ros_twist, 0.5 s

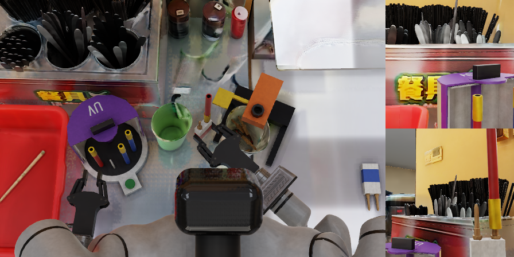R 290 7 170, 69 72 1, 72 -69 0, 37. L 212 262 101, 99 -8 -13, -8 -100 0, 25. Camera -62 38 1220, 33 0 -95, -1 -100 0

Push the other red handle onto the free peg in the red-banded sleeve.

right_twist: {linear: {x: 0.000, y: 0.001, z: 0.000}, angular: {x: 0.00, y: 0.00, z: 0.00}}
right_gripper: {position: 0.000}
left_twist: {linear: {x: 0.045, y: -0.003, z: -0.002}, angular: {x: 0.00, y: 0.00, z: 0.00}}
left_gripper: {position: 0.026}
